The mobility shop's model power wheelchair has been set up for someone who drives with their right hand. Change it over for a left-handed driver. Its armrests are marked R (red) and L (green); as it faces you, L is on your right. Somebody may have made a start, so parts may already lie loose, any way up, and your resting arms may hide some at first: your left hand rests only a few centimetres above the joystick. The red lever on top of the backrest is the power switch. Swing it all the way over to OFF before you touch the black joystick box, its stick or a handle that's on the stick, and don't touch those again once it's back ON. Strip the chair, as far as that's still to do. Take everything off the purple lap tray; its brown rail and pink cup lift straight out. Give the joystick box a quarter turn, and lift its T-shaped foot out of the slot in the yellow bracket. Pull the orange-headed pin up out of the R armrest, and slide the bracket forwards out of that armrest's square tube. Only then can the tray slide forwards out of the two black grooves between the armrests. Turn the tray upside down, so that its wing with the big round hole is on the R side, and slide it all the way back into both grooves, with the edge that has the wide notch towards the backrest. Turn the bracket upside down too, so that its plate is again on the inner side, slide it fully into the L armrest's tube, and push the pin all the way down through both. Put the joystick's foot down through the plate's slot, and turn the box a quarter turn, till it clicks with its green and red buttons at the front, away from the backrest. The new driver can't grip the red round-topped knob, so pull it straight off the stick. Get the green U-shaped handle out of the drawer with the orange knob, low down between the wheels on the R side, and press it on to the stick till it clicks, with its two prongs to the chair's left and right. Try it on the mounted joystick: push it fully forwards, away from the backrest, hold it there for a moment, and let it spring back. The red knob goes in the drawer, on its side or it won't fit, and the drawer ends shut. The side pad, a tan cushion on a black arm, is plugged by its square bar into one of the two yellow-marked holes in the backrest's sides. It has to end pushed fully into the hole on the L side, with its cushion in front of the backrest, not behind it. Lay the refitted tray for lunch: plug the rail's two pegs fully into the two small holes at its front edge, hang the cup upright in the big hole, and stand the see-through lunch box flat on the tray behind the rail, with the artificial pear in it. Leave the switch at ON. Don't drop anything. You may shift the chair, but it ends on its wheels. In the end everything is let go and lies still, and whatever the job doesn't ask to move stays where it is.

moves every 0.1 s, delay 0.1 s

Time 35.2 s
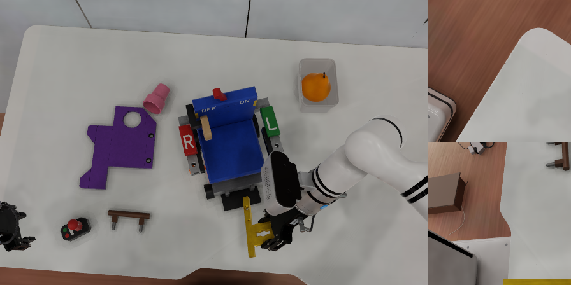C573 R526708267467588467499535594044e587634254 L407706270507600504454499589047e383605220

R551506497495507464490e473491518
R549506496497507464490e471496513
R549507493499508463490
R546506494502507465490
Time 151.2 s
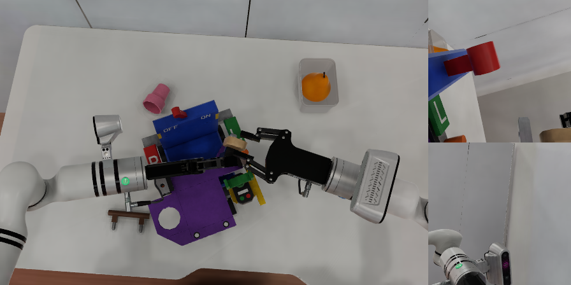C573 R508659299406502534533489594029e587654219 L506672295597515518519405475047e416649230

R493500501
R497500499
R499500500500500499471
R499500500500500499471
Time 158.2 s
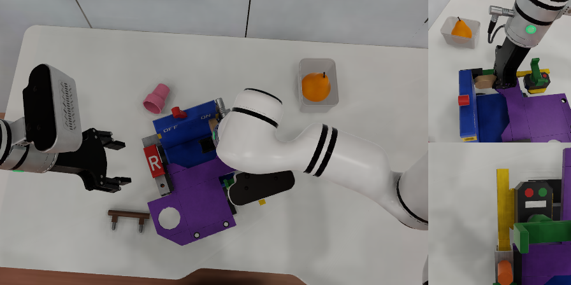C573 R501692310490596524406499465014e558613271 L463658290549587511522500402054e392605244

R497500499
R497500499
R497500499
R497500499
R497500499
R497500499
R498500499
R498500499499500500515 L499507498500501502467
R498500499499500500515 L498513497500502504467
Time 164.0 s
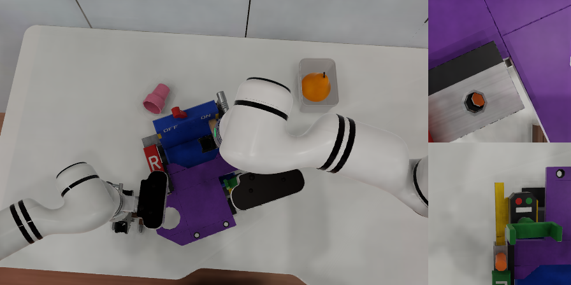C573 R502678306490597524406499465027e560605273 L454727279501600503492504400022e410633249

L499504500
L498506500
L498507500
L499507500
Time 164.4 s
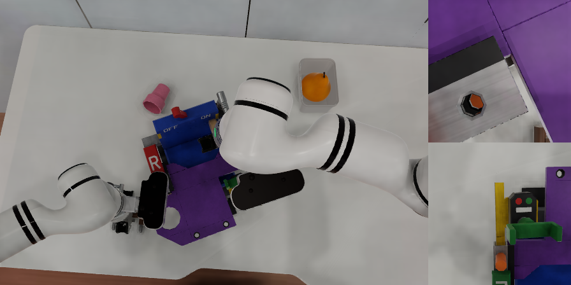C573 R502678306490597524406499465027e560605273 L454729279501600503492504400022e411634248

L499506500
L498504499499500500478
L498502499499500500478
L499501500500500500489
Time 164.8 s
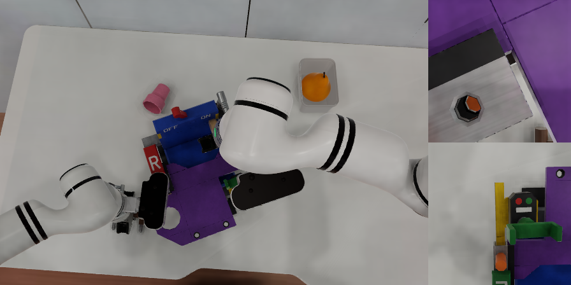C573 R502678306490597524406499465027e560605273 L454731279501600503492503400012e411635248

L499501500500500500489
L500500500500500500489
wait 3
R502497495497502504500 L500496500
R503494491494504508500 L500491500
R508487482487510515500 L500476497499506498490
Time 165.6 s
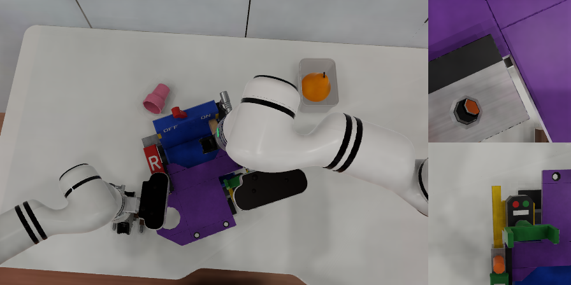C573 R502678305486597521406494467027e563606272 L454730279501600503492503400012e411634248

R512481474481515521500 L500464494498511497490
R518482471476517523500 L501456488496520493490
R518484468473517523500 L503452481495529489490
R518490466470516521500 L503450479496529488490
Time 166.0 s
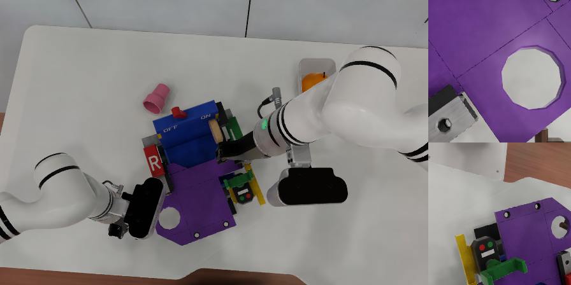C573 R505670294459591500409459493027e580612268 L457715274511599496467500406012e405626249

R517494465468515520500 L503450479497529487490
R516499467467513517500 L505450479498531485490e483480490
R514501469468510515500 L508451480499531484490e488485491
R508500477477506510500 L519455482501534479490
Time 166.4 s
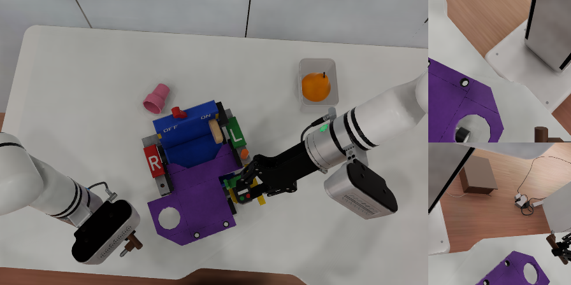C573 R512668280433569474426441533027e592622258 L460694265528595483428509431012e397616247

R504500485485504506500 L528459487503536476490
R500499493493502504500 L539469495505535474490
R499499498 L548476500507535472490
R498498500 L553484504508531471490
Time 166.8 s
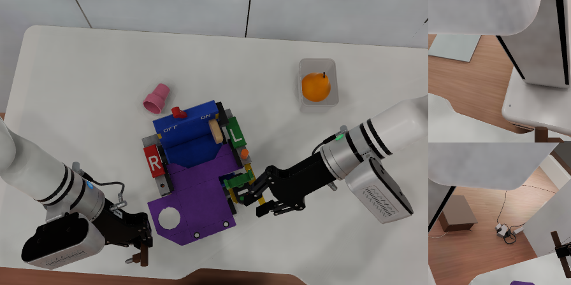C573 R514668275426558466433443548027e593627255 L473679261547582468412542480012e400617249

R498499500 L555490507509528472490
R498499499 L554494508510525473490
L553494507510523473490
L538495504507515480490
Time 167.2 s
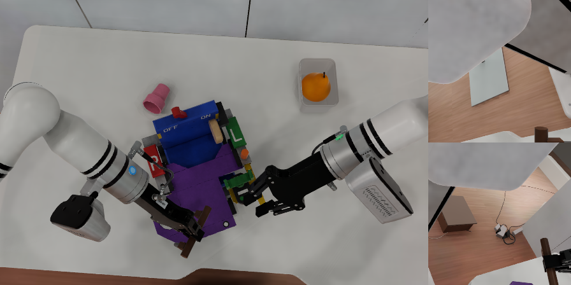C573 R514668275426558465433443548027e593627255 L495675264562565456437575522012e413625257

L525496502504509488490
L511498501502504495490
L504499499
hold
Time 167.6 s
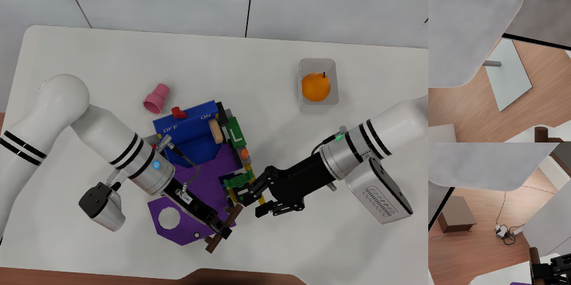C573 R514668275426558465433443548027e593627255 L504673265566558452453582533012e421628260

hold
hold
R492505498
R485509495
R483512492
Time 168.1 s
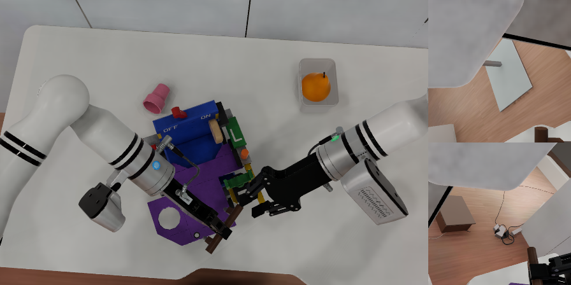C573 R512669274426557466434443548027e593628255 L504673265566557452453582533012e421629260

R484513491
R488511493
R492508495
R496504498
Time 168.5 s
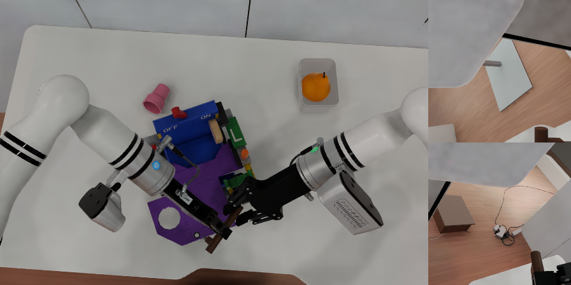C573 R506673272426557465434443548027e590631254 L504673265566558452453582533012e421629260

R499502499
R500501500500499499472
R500501500500499499472
R501501500500499500484
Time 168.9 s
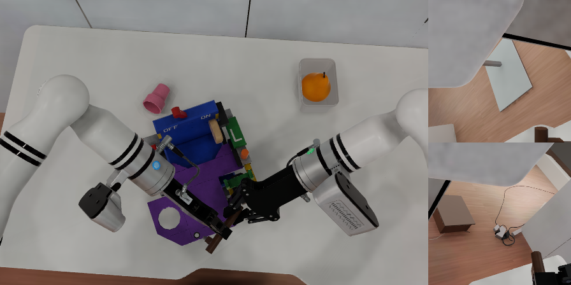C573 R505674271426558465433443548014e590632254 L504673265566557452453582533012e421629260

R500500500500500500489
R500500500500500500489
R501500500501500500489
hold
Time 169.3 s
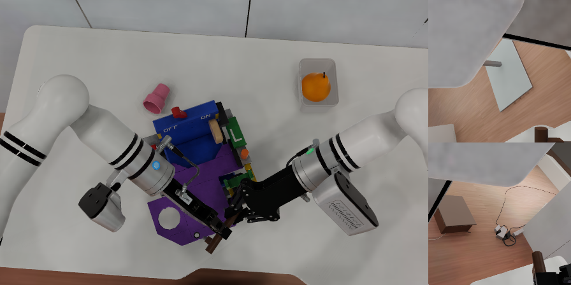C573 R505674271426558465433443547012e590632254 L504673265566557452453582533012e421629260

hold
hold
hold
L500500501500500500514
L500500501500500500510
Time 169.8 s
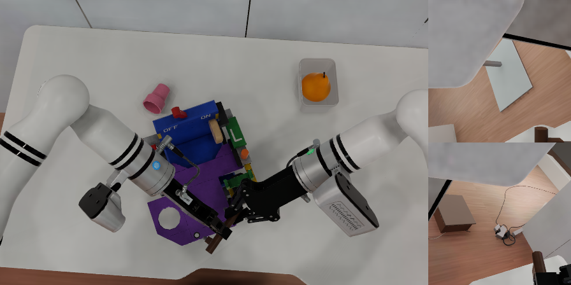C573 R505674271426558465433443547012e590632254 L504673265566557452453582533012e421629260

L500500500500500500508
hold
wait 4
L497498502
L493495504
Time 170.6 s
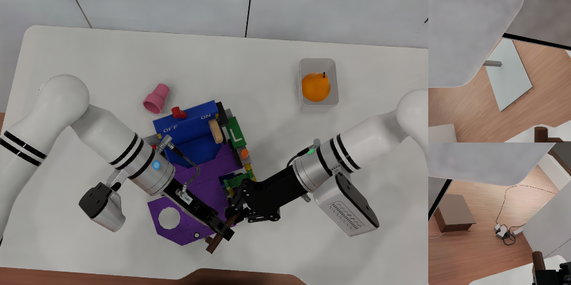C573 R505674271426558465433443547012e590632254 L504673265566557452453582533021e421628260

R499505500496504497490 L485488511
R498509499492508493490 L478484516
R496520498486517487490 L469491526501492503500
R494528498480524483490 L462500532502486506500
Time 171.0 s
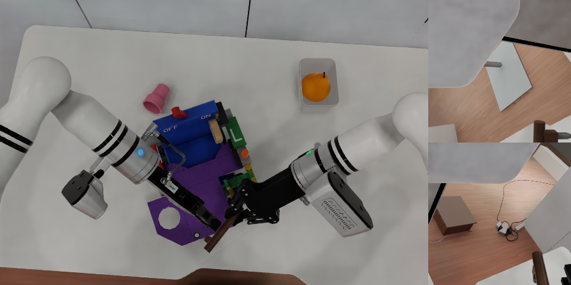C573 R505677271428561467434453559012e590632253 L498669270567558453452582532021e419625261

R495532498479527482490 L457507535502482507500
R494531499479529482490 L457509537502481507500
R495522499486521488490 L457511537502480507500
R496514499492512494490 L457510536503480506500
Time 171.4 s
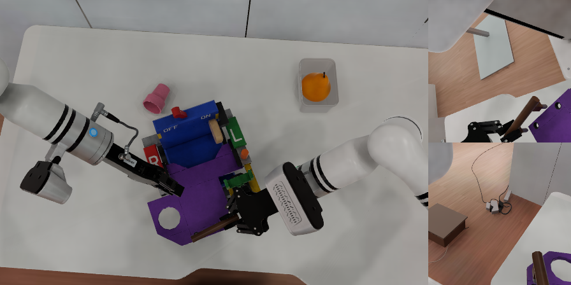C573 R503689271433569475457492590012e591635250 L482672284570565471438576521021e409621257

R497506499496506498490 L458510534503481505500
R498502499 L460509532502481504500
L472506523501487503500
L482504515501492502500
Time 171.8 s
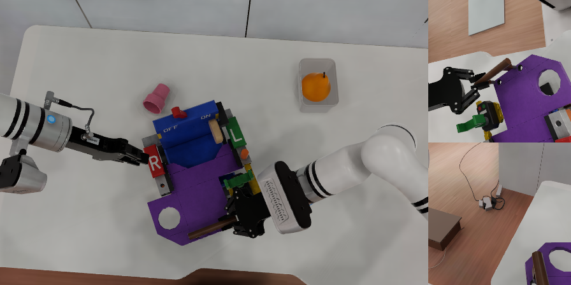C573 R503692270433571476464498593012e591636249 L466676297571570492430571506021e403620252

L492501508501496500500
L496500503
L498500501
hold
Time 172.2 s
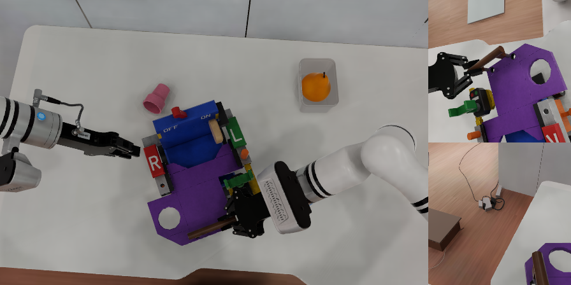C573 R502692270433570476465498593012e591636249 L463676300571571496429571503021e402619251

hold
R500502500
R500505500
R500506501
R500506501
R500506500
R500506500
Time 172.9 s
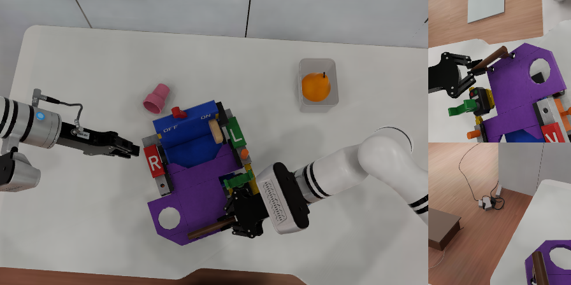C573 R502694270433570476465498593012e590637249 L463676300571571496429571503021e402619251

R500506500
R500506500
R500506500
R500506501
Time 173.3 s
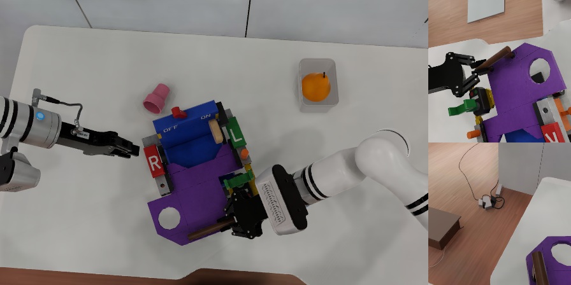C573 R502697270433570476465498593012e589638248 L463676300571571497429571503021e402619251

R500506501
R500506500
R500504500
R501503500
